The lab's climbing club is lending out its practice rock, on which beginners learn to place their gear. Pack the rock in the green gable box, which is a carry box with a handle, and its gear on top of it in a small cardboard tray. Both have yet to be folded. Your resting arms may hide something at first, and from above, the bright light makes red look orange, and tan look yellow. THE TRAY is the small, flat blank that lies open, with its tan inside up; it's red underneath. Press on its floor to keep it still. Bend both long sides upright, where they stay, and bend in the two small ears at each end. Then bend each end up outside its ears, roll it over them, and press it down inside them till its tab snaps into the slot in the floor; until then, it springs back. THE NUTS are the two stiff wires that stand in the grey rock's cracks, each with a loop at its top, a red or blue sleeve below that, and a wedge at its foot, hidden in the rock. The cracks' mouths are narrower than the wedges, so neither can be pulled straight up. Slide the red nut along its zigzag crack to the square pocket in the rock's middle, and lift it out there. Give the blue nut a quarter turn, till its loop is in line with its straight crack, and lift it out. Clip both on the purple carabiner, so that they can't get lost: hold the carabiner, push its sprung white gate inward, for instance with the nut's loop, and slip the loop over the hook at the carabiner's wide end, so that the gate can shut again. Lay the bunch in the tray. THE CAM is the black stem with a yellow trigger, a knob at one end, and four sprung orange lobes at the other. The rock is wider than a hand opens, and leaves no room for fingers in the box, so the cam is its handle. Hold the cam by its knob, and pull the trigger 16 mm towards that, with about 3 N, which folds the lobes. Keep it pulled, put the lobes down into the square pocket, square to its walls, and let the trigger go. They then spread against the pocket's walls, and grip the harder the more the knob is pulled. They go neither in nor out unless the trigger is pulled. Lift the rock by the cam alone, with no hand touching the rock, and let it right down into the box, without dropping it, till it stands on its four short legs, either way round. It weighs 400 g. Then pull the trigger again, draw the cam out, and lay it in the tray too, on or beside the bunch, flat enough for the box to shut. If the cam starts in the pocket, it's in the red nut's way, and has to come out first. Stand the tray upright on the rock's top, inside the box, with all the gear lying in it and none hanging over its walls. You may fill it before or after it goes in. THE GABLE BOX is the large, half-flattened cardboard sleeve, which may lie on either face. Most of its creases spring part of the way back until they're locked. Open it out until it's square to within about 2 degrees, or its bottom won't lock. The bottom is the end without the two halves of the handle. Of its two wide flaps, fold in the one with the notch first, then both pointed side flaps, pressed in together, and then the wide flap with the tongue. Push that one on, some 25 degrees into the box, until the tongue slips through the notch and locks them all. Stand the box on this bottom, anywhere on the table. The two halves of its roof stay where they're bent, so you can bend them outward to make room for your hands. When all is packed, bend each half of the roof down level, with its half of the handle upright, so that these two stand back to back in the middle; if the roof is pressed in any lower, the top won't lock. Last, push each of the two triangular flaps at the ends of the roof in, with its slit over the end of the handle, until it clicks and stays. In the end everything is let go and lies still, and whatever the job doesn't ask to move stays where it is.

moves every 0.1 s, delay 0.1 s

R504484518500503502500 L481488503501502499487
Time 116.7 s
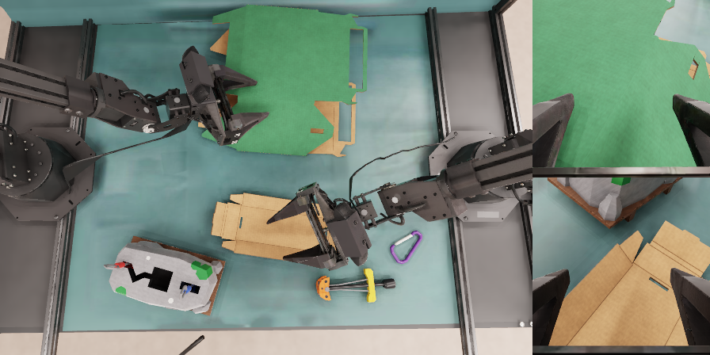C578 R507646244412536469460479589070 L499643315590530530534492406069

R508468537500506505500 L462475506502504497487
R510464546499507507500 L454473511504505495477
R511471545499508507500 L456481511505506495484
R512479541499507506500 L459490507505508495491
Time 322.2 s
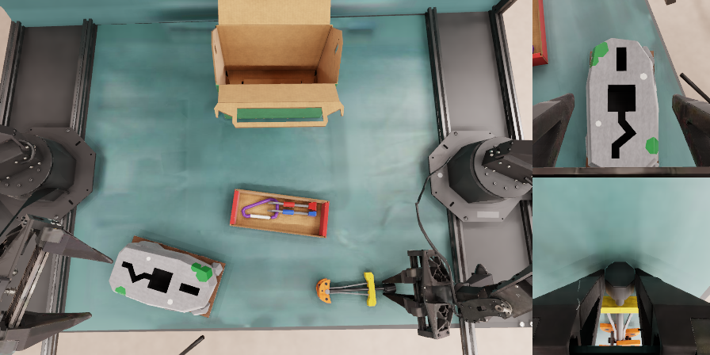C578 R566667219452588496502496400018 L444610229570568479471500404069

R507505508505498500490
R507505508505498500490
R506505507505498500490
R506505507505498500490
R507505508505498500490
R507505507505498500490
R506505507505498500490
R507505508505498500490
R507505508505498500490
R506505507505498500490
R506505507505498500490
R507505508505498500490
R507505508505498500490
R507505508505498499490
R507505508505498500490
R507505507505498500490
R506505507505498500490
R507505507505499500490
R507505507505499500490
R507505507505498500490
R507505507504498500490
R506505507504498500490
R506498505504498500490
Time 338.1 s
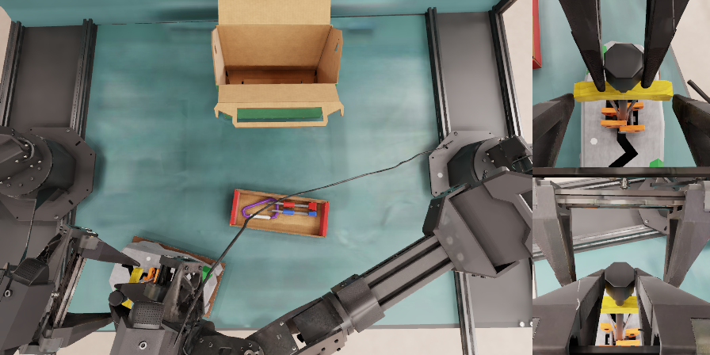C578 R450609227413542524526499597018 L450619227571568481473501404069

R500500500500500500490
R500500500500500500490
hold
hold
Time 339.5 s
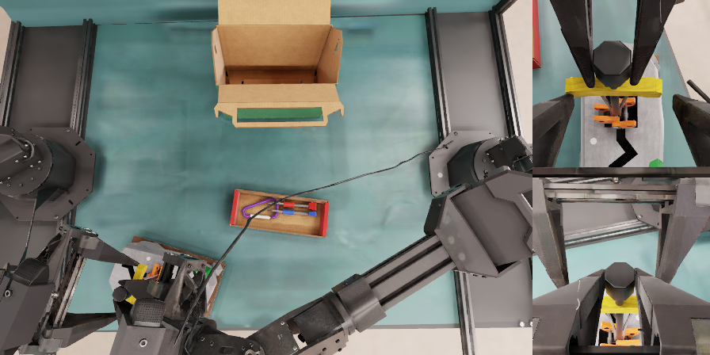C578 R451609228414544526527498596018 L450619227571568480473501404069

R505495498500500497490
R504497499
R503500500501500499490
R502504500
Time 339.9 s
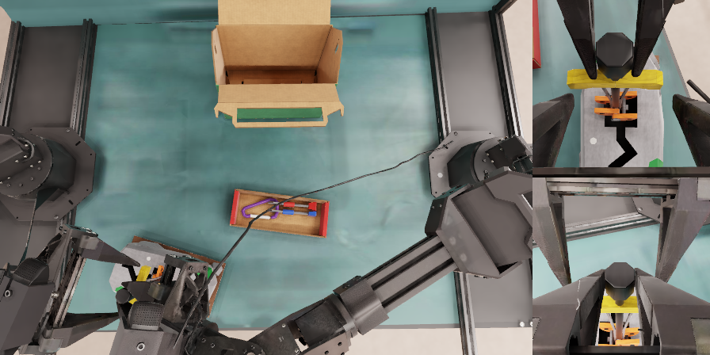C578 R452609227415546525527497596018 L450619227571568480473501404069

R502505501
R500500500
R500500500500500500490
hold
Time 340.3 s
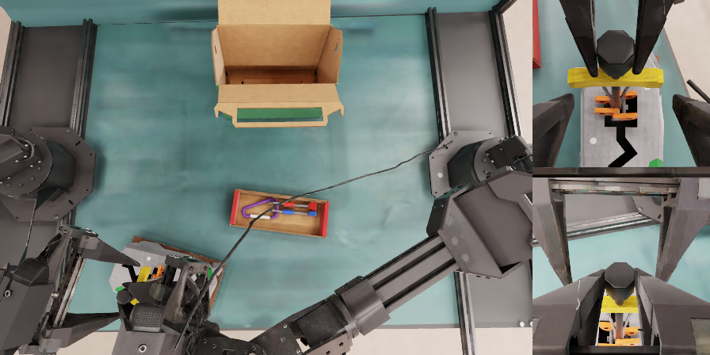C578 R453609227415546525527496596018 L450619227571568480473501404069

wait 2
R498498500
R497495499
R495495498
R493496495
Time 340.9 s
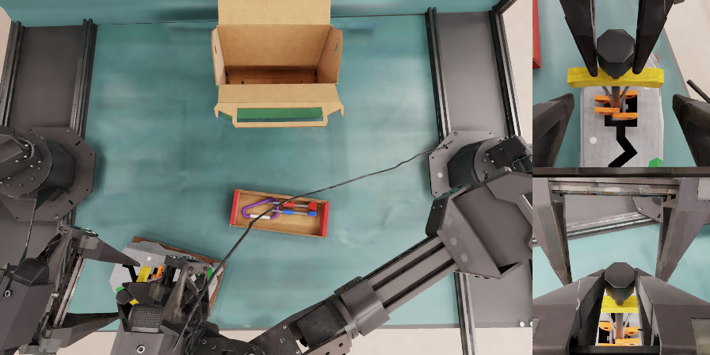C578 R452609227415547525527496596018 L450619227571568480473501404069

R494497496
R496498498
R498497499
R499498500
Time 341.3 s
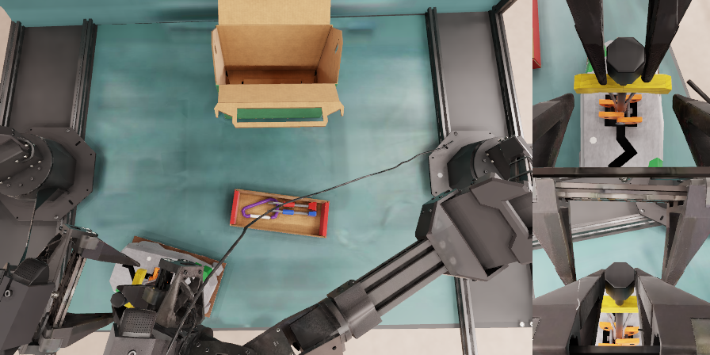C578 R451609226415547526527496596018 L450619227571568480473501404069

R499498500
R499497500
R499498500
R499498500
R499497500
R499498500
R499497500
R499498500
R499498500
R499498500
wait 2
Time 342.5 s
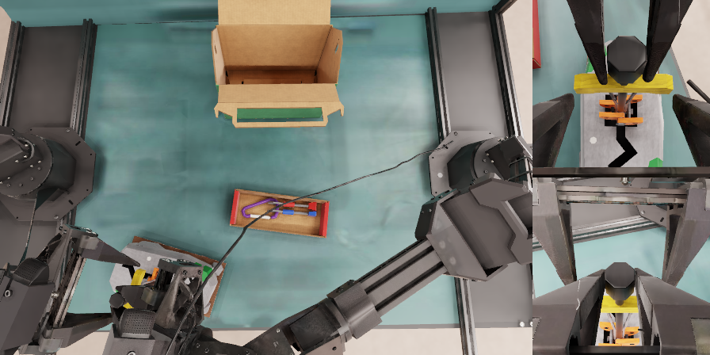C578 R451608226415546525527496596018 L450619227571568480473501404069

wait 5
R501502500
R501503501
R502507500
R502508501
R502504501
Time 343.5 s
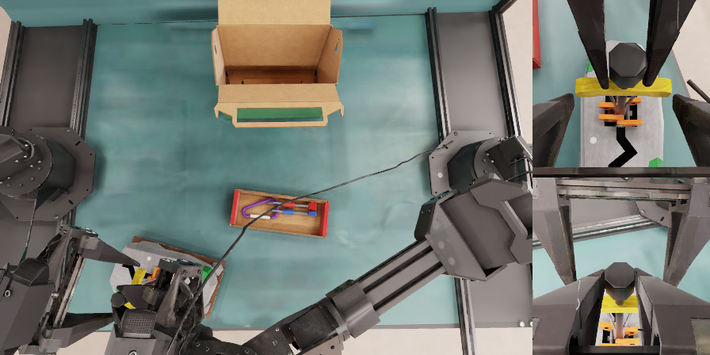C578 R451610226415546526526495596018 L450619227571568480473501404069

R502503502
R502505501
R502504501
R502504501
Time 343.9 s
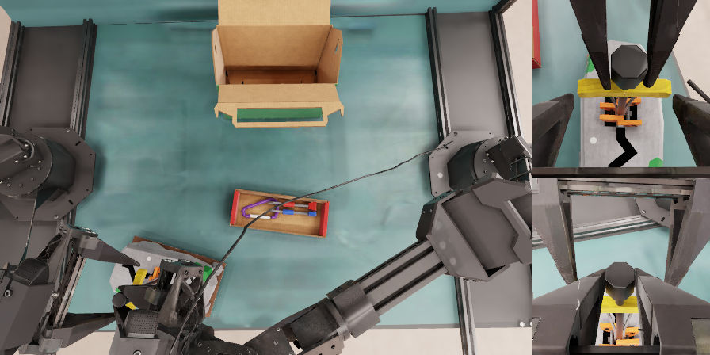C578 R451610226414545525526495596018 L450619227571568480473501404069

R502504501
R502504501
R502504501
R502503501
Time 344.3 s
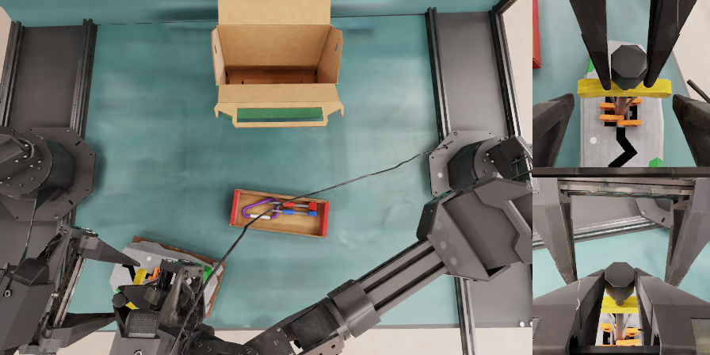C578 R451610226414545525526495596018 L450619227571568480473501404069

R502503501
R502504501
R502503501
R502503501
R501504501
R502504501
R501504501
R502504501
R501504501
R501504501
R501504501
R501504501
R502504501
R502504501 L501503500
R502503501 L502505499
R501504501 L503508500501499501500
R501503501 L503511501
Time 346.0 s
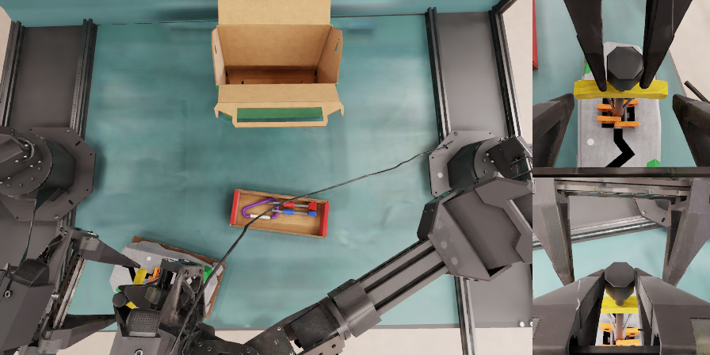C578 R451610226414545525526496596018 L450620226571568480472500404069

R501503500 L503509502
R501503500 L504509502
R501503500 L506509502
R501502500 L500500500500500500500
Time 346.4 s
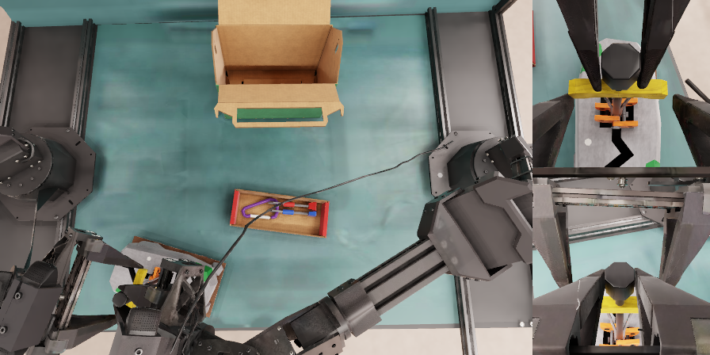C578 R451611226414545525526496596018 L451622226570568480473500404069

R501502501 L500500500
R501503500
R501503500
R500503502
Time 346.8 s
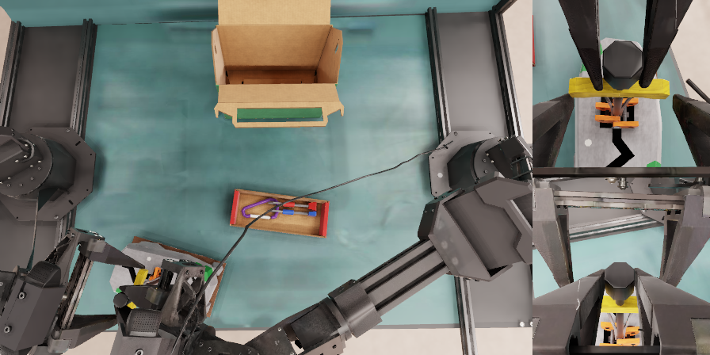C578 R451611226414545525526496596018 L451622226570568480473500404069

R500503502 L495492501
R501503500 L489484501499500499500
R501503500 L486480504499499498500
R500503500 L486481505
R501503500 L492488504
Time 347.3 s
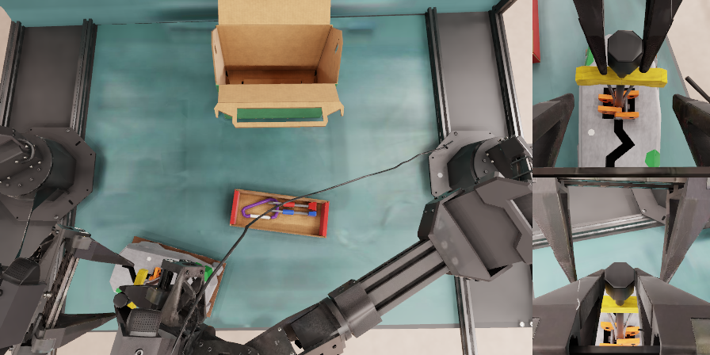C578 R451611226414545525526496596018 L447618227571568481474500403069

R501502501 L497493502
R500503502 L500496500
R501503501 L500497499
R500502501 L500497499
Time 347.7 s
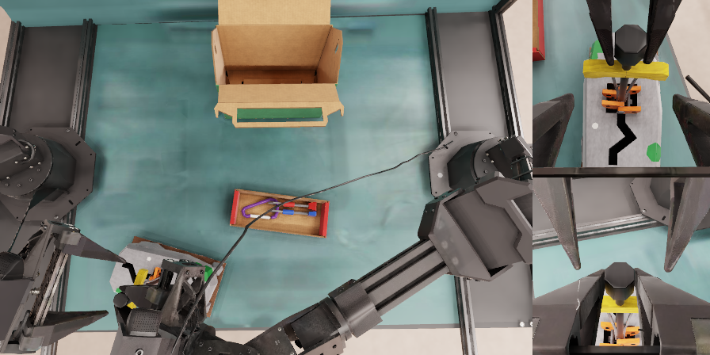C578 R451611226414545525526496596018 L446617229572567481475500403069

R500502501 L500497499
R500502501 L500497499
R500503501 L500497499
R500503501 L500497499
R500503501 L500498498
R500503501 L500498498
R500503501 L500498498
R500503501 L501498499
R500503501 L500498499
R500503501 L500498499
R500503501 L500498499
R500503501 L500498499
R500503501 L500498499
R500503501 L501498499
R500502501
R500503501
R500503501
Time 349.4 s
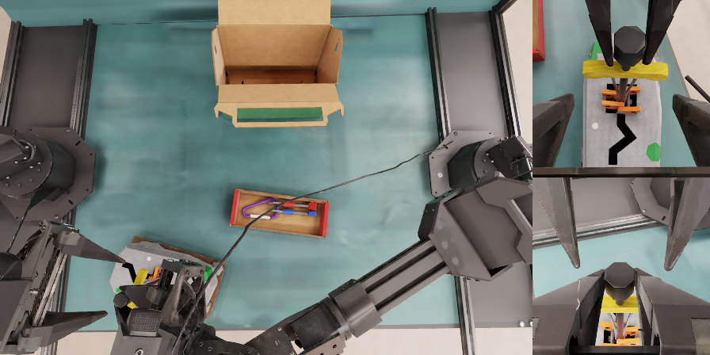C578 R451611226414545525526496596018 L446616228572567481474500403069

R500503501 L502501499500499500500
R500503501 L504504499
R500503501 L506507500501500501500
R500503501 L507508500
R500503501 L507509502
R500502501 L505507502
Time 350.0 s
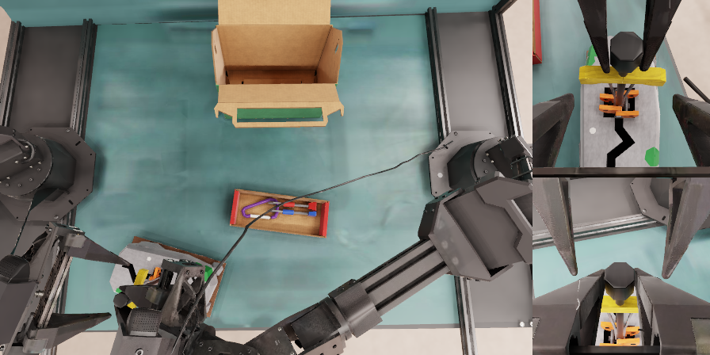C578 R451611226414545525526496596018 L447617228571567480474500404069

R500503501 L505508502
R500502501 L505510501
R500503501 L507511502
R500503501 L507511502
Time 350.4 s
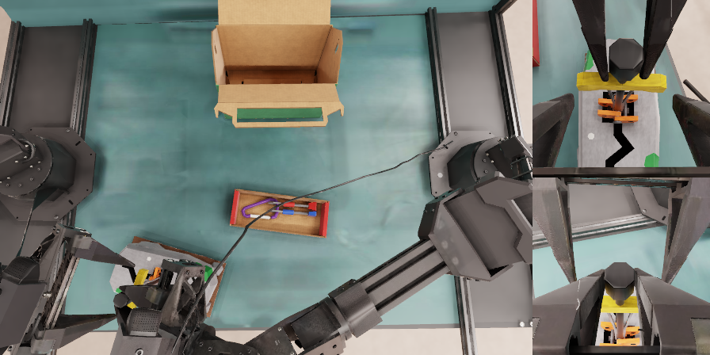C578 R451611226414545525526496596018 L449618227571567480473499404069

R500503501 L505510503
R500503501 L503508504
R500502501 L501507504
R500503501 L502509503
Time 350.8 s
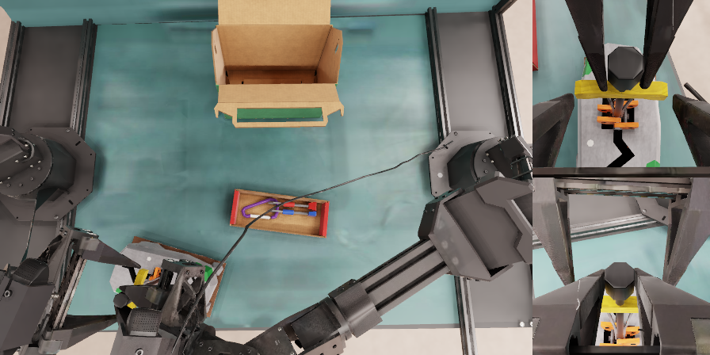C578 R451611226414545525526496596018 L450619226571567480473499404069

R500503501 L505511503
R500503501 L504510503
R500503501 L504511504
R500503501 L505511503
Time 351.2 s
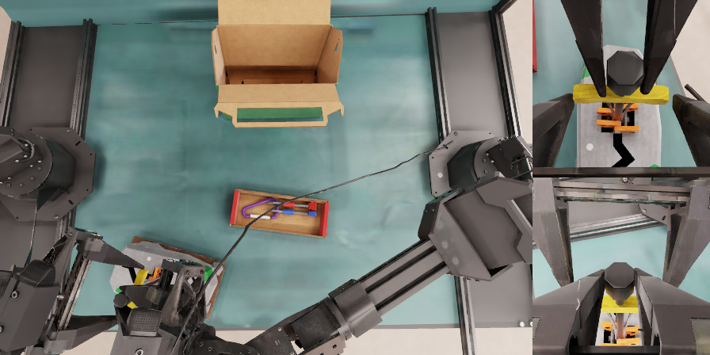C578 R451611226414545525526496596018 L451620226571567480473500404069

R500503501 L504511504
R500502501 L504511503
R500503501 L505512503
R500502501 L504511503
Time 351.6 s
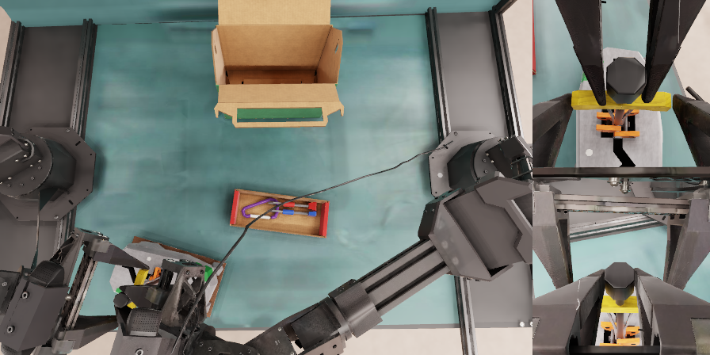C578 R451611226414545525526496596018 L453622226571567480473500404069

R500502501 L501507503501500501500
R500503501 L500505502
R500503501 L499504502
R500503501 L499504502
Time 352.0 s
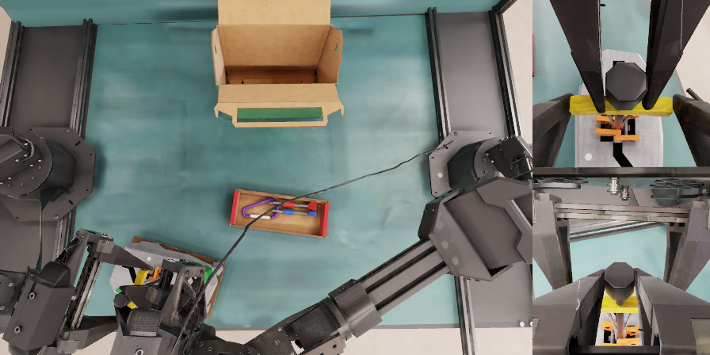C578 R451611226414545525526496596018 L454622225571567480473500404069

R500503501 L499504502
R500503501 L499504502
R500503501 L499505503
R500503501 L500504503
R500503501 L499504502
R500503501 L499504502
R500502501 L499505502
R500502501 L500504502
R500503501 L500504502
R500503501 L500504502
R500503501 L500504502
R500503501 L499504502
R500503501 L500504502
R500502501 L500504502
R500503501 L499504502
R500503501 L499504503
R500503501 L500504502
R500503501 L500504502
R500503501 L500504502
R500503500 L500504502
L499504503
R500503500 L500504502
R500503501 L499505503
L499506503501500501488
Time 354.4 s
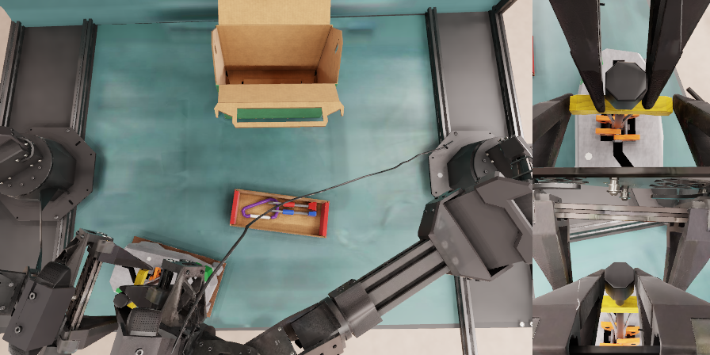C578 R451611226415545525526496596018 L454622225571567480473500404069

R500503501 L498509504502500501488
R500503501 L498500502500500500491
R500503501 L499490502499500499492
R500503501 L498487502499500499492
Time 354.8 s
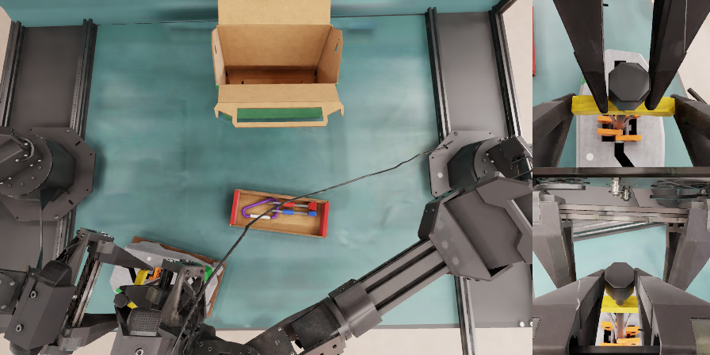C578 R451611226415545525526496596018 L454622226571567480473500404065

R500503500 L499485501
R501502499 L499486499
R501501498 L499486499
L500492500500500500490
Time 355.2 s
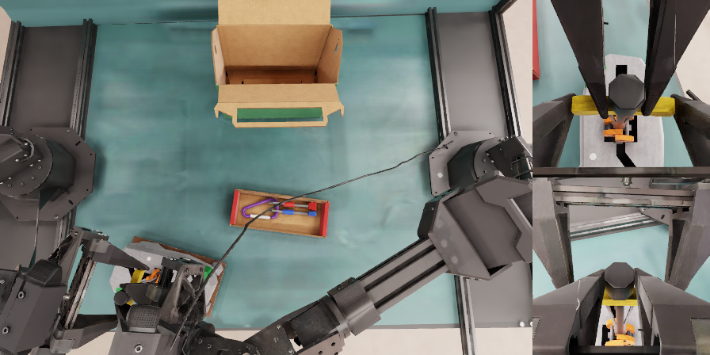C578 R451611226415546525527496596018 L454619226571567480473500404065

R501501499 L500497499500500500490
R501502499 L501497499
R501502499 L500497499
R501501497 L500497499
R501501498 L501497498
R501502498 L501497499
R501502499 L501497499
R501502498 L501497499
R501502498 L501497499
R501502498 L501497499
R502497493500499501490 L502496496
R503493490 L502495494
R503490488500498502490 L503494494
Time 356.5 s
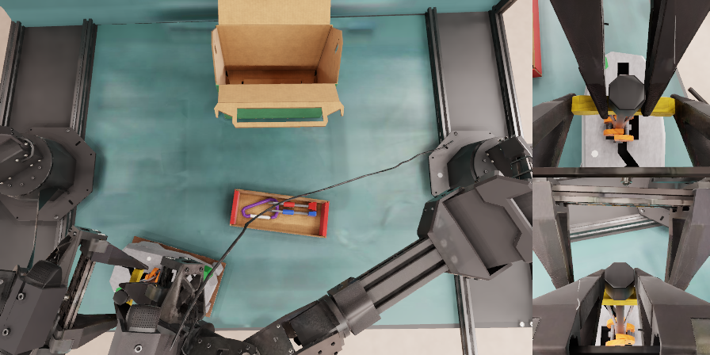C578 R451611226415545525526496596018 L454618226571568481473500404065

R503489488500498503490 L503495493
R502490489500498503490 L502496495
R502493492 L501498497
R501496496500499502490 L501498499
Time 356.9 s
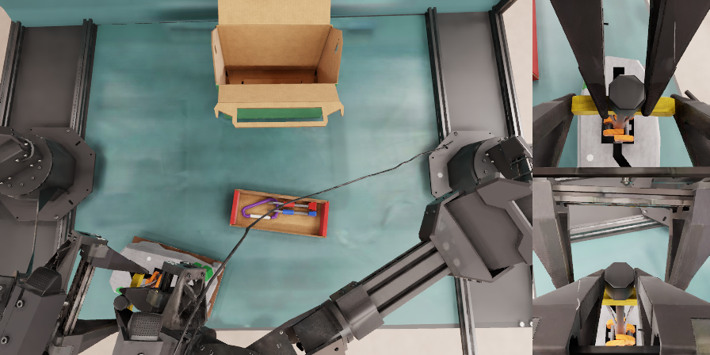C578 R451610225414545525526496596018 L454618225571568480473500404065

R500497498500499501490 L501498500
R500499500501500500490 L501499501
R500500500 L501499501
L501499501
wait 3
L501498501
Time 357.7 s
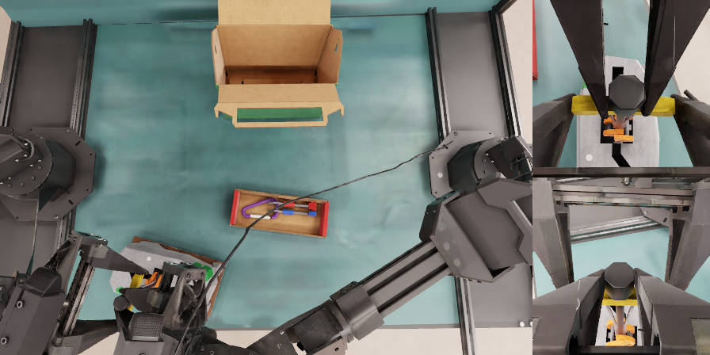C578 R451610225414544525526496596018 L454618225571568480473500404065

hold
R500496500 L500498501
R500493500500500501490 L500497502
R500491500 L500497503
R501489500499500502490 L500497503499499500490
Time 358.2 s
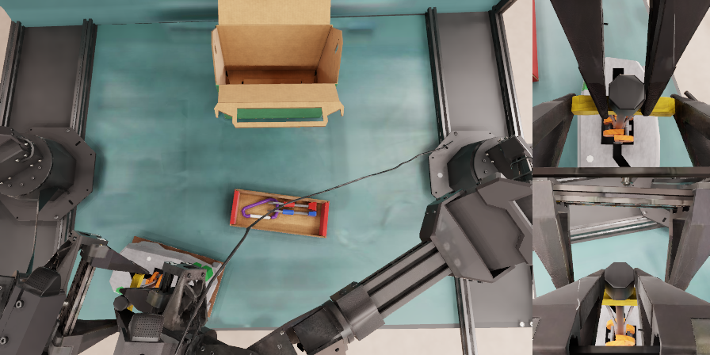C578 R451610225414545525526496596018 L454617225571567480473500404065

R501487500499499503490 L500498504
R501485500499499503490 L500498504
R501488500 L500501503
R501491500 L501505503
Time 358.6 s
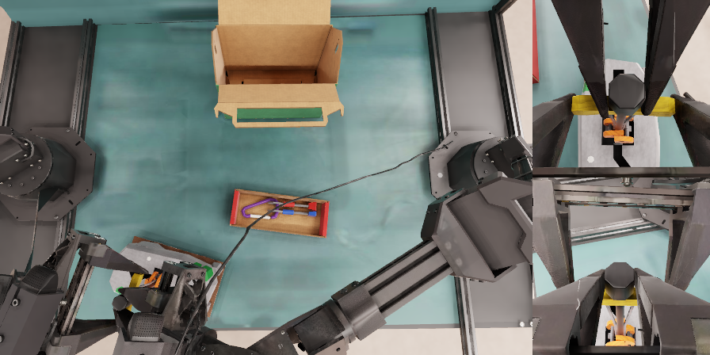C578 R451609225414544525526496596018 L454617225571567480473500404065

R501492500 L501509503501499501490
R501494500 L501511503
R501496500 L501512503
R501496500 L501512503
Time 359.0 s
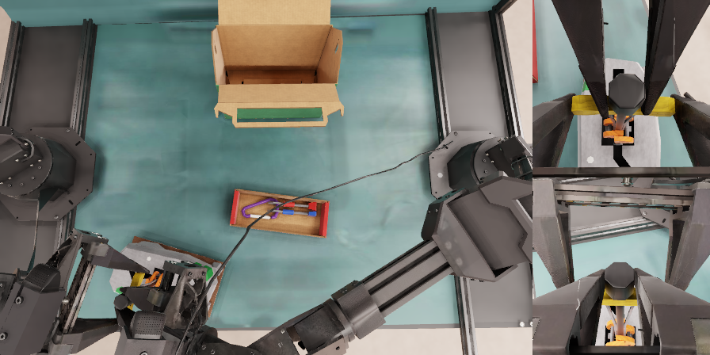C578 R451610225414544525526496596018 L454618225572567479472500404065

R501494499 L501511503
R501494499 L501510502
R501496499 L500512502
R501495499 L500510503
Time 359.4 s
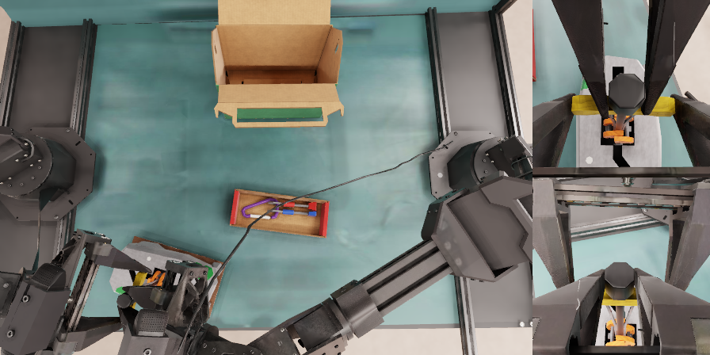C578 R452612225414544525526496596018 L454620225572567479472500404065

R501495499 L500510503
R501496499 L500510503
R500498499 L500510503
R500499499 L500509503
